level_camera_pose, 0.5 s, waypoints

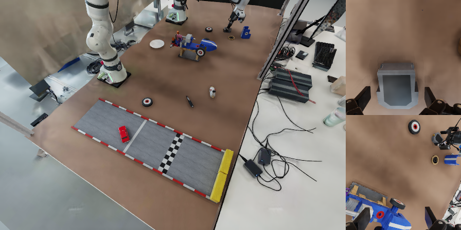R 143 517 1344, 48 88 5, 86 -48 16, 88. L 543 850 1628, -25 96 11, -40 0 -91, 87. Camera 869, -1 83 56, 100 2 0
R536629586548588505586452516088 L636713657475596511460500409087

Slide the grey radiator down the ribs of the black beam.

L634713658475596511460500408088
